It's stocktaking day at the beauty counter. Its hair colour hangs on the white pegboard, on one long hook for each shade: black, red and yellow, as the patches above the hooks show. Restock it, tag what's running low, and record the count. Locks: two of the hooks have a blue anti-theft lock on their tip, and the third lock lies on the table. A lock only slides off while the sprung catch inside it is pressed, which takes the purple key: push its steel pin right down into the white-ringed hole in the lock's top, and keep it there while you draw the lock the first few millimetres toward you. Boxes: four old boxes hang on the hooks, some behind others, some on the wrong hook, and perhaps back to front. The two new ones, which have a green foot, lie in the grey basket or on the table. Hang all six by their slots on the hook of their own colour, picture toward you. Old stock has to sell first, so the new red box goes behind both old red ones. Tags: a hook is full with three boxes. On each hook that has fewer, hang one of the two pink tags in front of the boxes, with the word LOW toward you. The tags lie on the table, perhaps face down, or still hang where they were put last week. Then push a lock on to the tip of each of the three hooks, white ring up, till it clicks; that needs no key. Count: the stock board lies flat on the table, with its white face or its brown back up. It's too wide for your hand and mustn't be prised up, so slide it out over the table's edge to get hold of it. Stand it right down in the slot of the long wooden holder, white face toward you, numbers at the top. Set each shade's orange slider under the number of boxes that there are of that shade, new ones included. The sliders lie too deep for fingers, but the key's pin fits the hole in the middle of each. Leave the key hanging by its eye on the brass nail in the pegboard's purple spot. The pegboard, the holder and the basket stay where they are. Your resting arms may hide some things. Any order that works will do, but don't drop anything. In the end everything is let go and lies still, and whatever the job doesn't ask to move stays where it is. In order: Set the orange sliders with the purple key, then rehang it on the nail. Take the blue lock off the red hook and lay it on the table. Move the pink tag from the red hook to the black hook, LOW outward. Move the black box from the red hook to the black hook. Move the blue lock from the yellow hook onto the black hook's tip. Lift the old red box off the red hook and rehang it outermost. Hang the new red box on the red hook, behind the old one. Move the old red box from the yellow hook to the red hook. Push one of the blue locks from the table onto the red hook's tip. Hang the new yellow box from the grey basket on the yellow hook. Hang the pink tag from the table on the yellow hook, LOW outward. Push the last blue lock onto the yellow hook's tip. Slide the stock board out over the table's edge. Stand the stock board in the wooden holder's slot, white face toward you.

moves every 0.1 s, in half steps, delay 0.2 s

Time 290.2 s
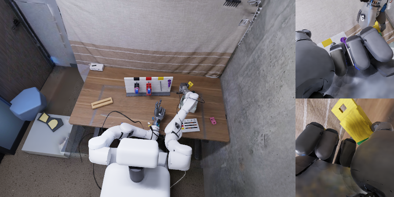C557 R593812479559555560568507427042e544769350 L526800434517417553553553566054e458768353

R480496496507482461490
R478496496507480463490
R480492496509482463490
R483492491507482463490e529530456
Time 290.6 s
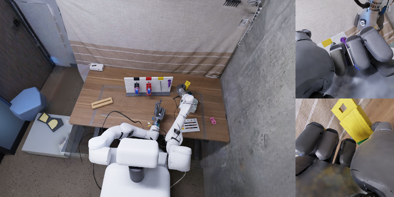C557 R589810479562535570576493436042e546777342 L526800434517417553553553566054e458768353

R479494490505480464490e535528455
R479492490505480462490
R475494488505480465490
R479492488505478465490
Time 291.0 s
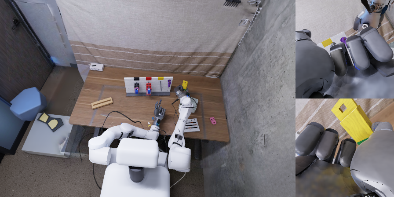C557 R586807478559515579580476445042e551782334 L526800434517417553553553566054e458768353

R485490485505478465490
R485490485505478465490
R481492485505478465490
R483490483506478467490
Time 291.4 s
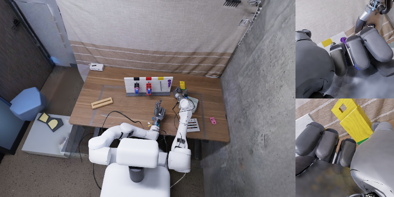C557 R582804476546497589579456457042e558784328 L526800434517417553553553566054e458768353

R483490483506476467490e552498470
R485490483506476467490e558494474
R483492483506476467490
R479490484506474467490
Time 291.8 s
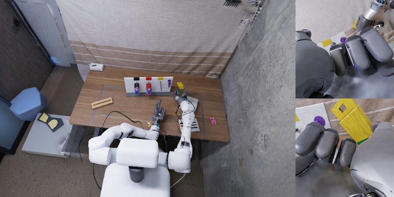C557 R579801473528484594573440468042e567784323 L526800434517417553553553566054e458768353

R483490483504474468490
R487488483506474469490
R485488483506474469490
R487492481506474469490
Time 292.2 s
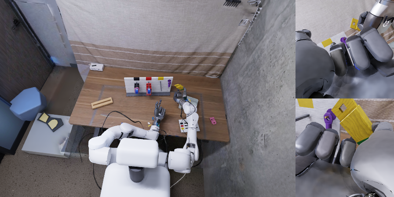C557 R576798470509476597565427477042e575781320 L526800434517417553553553566054e458768353

R487492481506474469490
R487492483506474471490
R487488485508474471490
R487486487508472471490
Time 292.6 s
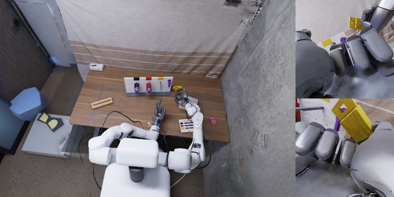C557 R573797467485473595551416484042e584777319 L526800434517417553553553566054e458768353

R487486485508472471490
R487486485508474471490
R485488485508472471490
R485486485508472473490
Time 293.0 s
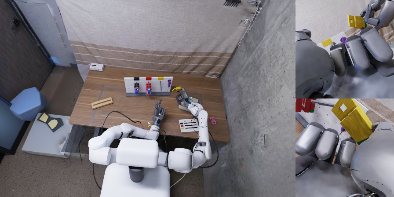C557 R570794464461473588535407487042e591770320 L526800434517417553553553566054e458768353

R487484487508472473490
R485486487508472473490
R483486487510472473490
R481486487510472473490
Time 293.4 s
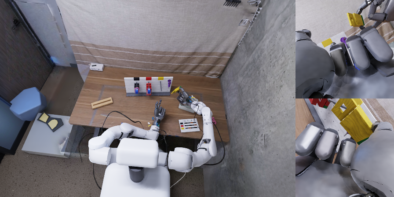C557 R567791461439478576518403487042e596763323 L526800434517417553553553566054e458768353

R481486485510472473490
R479484486510472475490
R477486486510472475490
R475486488510470473490
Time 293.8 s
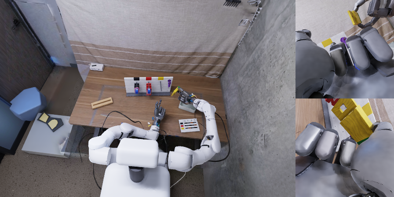C557 R564789458422487561502402481042e600756327 L526800434517417553553553566054e458768353

R475486488510470473490
R473486488510472473490
R471488486510472473490
R467488486510472473490
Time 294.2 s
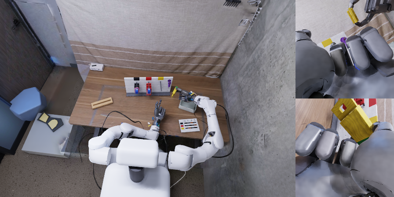C557 R559787455409502541486405472042e602749331 L526800434517417553553553566054e458768353

R467488488510472473490
R465488489508472473490
R463488489508472473490
R461490489508472471490
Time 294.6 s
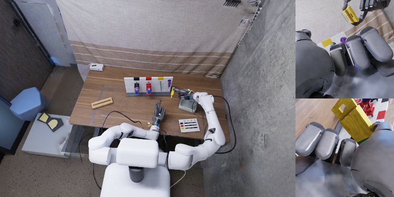C557 R554785453405516526475410464042e603744334 L526800434517417553553553566054e458768353

R459494489508472471490
R455494489506472471490
R449496490504472472490
R447496490504474470490
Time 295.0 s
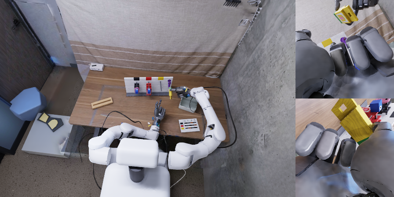C557 R546784451408538507463420452042e602738340 L526800434517417553553553566054e458768353

R447498490504474470490
R443498490500474468490
R441502492498476468490
R443502492498476470490
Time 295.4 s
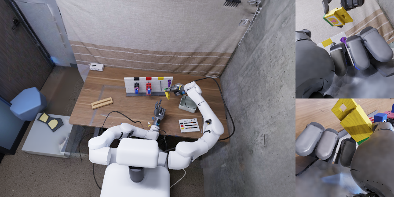C557 R537784450419559493454431444042e597733348 L526800434517417553553553566054e458768353

R453504493496480474490
R464504495497484480490
R482504495497492490490
R488506497497494490490
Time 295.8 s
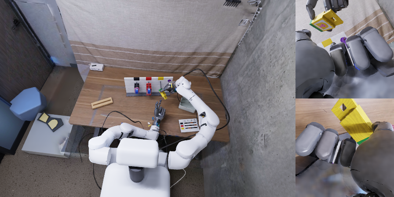C557 R528784449431570483452437439042e591727356 L526800434517417553553553566054e458768353

R488506497497494490490
R480502498497492490490
R486502497497494490490
R486502497497494490490
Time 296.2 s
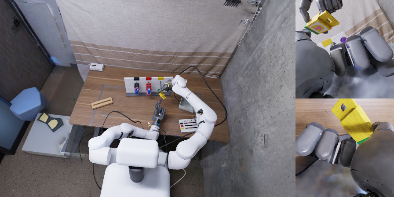C557 R525785449437575479450440438042e588724360 L526800434517417553553553566054e458768353

R486504497497492492490
R488504499497494492490
R494504498498496496490
hold
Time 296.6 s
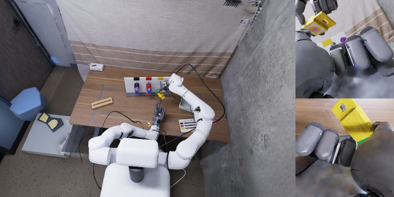C557 R523785449442578475449442436042e585722362 L526800434517417553553553566054e458768353

hold
hold
hold
hold
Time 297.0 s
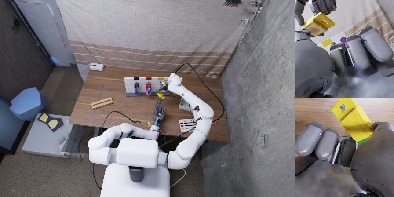C557 R522785449442577474450442436042e584721363 L526800435517417553553553566054e458767354

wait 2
L503482512498498498500
L508464523496496498500
L508456527
L506460526498498500500
L502470522
L503472520
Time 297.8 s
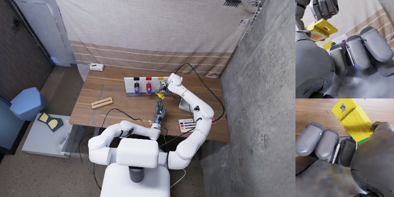C557 R522785449442577474450441436042e584721363 L527793439516418555552554566054e458763357

L501474520
L501474518
L501484512
L498494506
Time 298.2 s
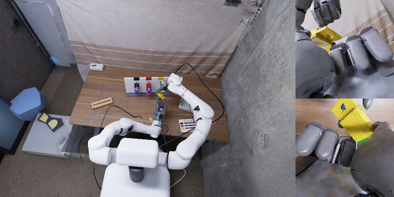C557 R522785449442577474450441436042e584721363 L528788442516418555552554566054e457761360

L498502502498500500460
L498502500498500500460
L498500500500500500462
L498500502500500500462
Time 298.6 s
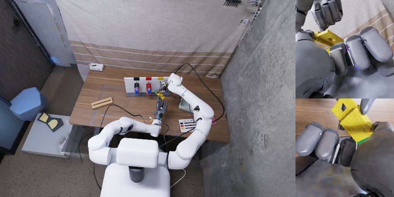C557 R522785449442577474450441436042e584721363 L528788442516418555552555565042e457760361

L498502502500500500462
hold
hold
hold
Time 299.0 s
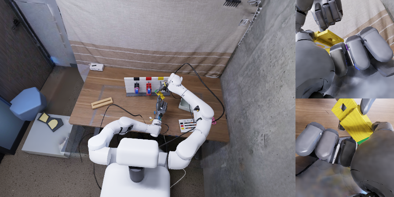C557 R522785449442577474450441436042e584721363 L528788442516418555553555565042e457760361

hold
R500500500500500500515
R500500500500500500515
R500500500500500500512
hold
L504498498
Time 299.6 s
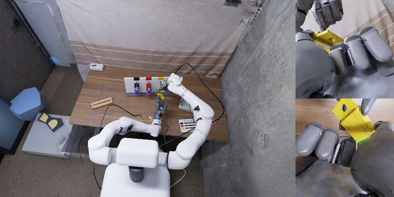C557 R522785449442577474450442436051e584721363 L528788443516418555552555566042e457760361

L504498498
L502500498
R515480507
R529460514
R547456517502504500500
R555466510504504502500
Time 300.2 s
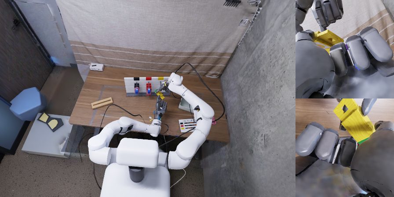C557 R525782450442577474450441437051e586720362 L528788443516418555552555565042e456760361

R562496493504506506500 L502502502491500493490
R561518481505506510500 L502506504483500487490
R560532473505506512500 L500504506481500483490
R537524481503504508500 L499500508489500489490
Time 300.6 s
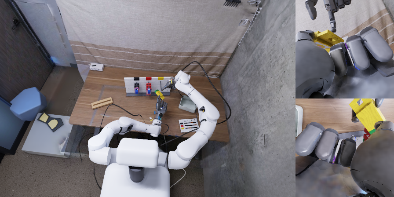C557 R539780449437575480450441437051e593719355 L528789443512422562555557561042e455759362

R539520483504506506500 L499500508489500489490
R545522479507506508500 L499506508485500487490
R566532475505510508500 L501504508483502483490
R539522481502506504500 L499500508489500489490
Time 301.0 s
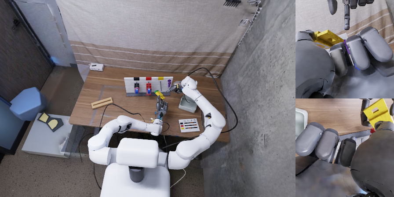C557 R549785445433572485450441437051e601724346 L529791443506428569561558555042e453758364

R539520483504508504500 L497500508487500489490
R547522478506510506500 L499504508483500485490
R568534475504514504500 L501502508483500483490
R541522483502508502500 L499500508489500489490
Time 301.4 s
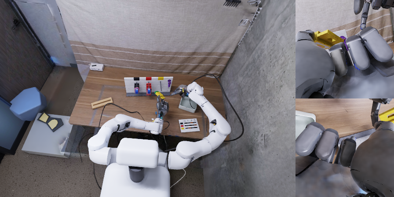C557 R559790441430571493447441439051e607726336 L529792444500436577566558548042e450757365

R537520483504508502500 L499500508489500489490
R547524480506512502500 L499504508485500487490
R566534473504516500500 L501502508483502483490e481484515
R541524479502508502500 L499500508487500489490e485486513
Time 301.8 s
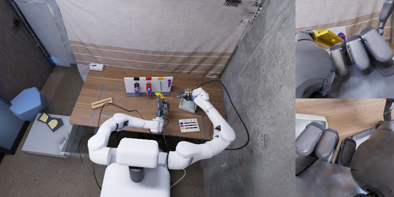C557 R568793438429570500444442441051e610727329 L529794445496443582570557543042e448756367

R539520481502508500500 L497496510489500489490
R551524480504512500500 L499502510485500487490
R564532475506516498500 L499504510483500485490
R541524481504510498500 L499498508489500489490
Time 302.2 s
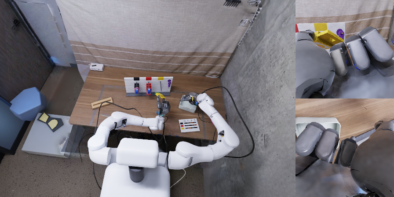C557 R578798435429570507439443444051e613727320 L529795446492453588575555536042e445755369

R537522481502510498500 L499498508489500489490
R547524480504512496500 L499504508485500485490
R566532473504516494500 L499502510483500483490
R541524479502510496500 L497500508489500489490
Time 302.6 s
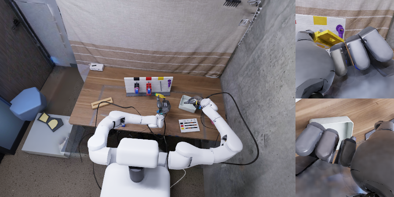C557 R588802431431571516433447448051e615725314 L529796447488463592580551530042e442754370

R539526479502510496500 L497500508489500489490
R547528478504512494500 L499504508483500485490
R564532473503516490500 L499502510481500483490
R549520482503512492500 L499498510489500489490
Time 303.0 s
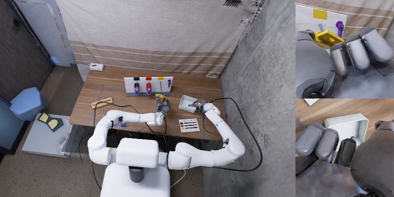C557 R597808427435573523427450454051e615725308 L529798447486475596585547525042e439753371

R558522478505514490500e491516467 L497498510489500489490
R564526475505514488500 L499504508485500487490
R568530475505516488500 L497502510483500485490
R545522481503510492500 L499500508489500489490
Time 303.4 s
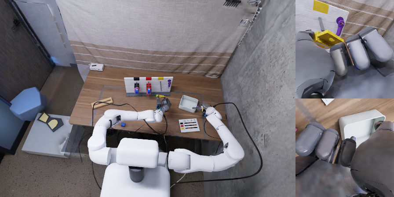C557 R608812423443576530420456459051e614727303 L530799449485487598589542519042e435752371

R543518483503508492500 L497502508489498489490
R555522482503510488500e496542470 L498508506483500485490
R564530475503514486500e493560466 L499506510481500483490
R537522481502510494500 L495500510489498489490
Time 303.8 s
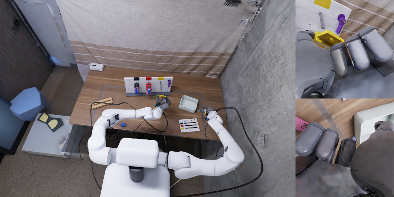C557 R619817420452580536414465463051e613730299 L530801449485499599592536514042e432752372

R539518483503508490500 L497502510489498489490
R557522482505510486500e492542477 L498508506483500487490
R562536471503512486500e488552473 L497506510483500485490
R539526479501508492500 L495500512489500489490
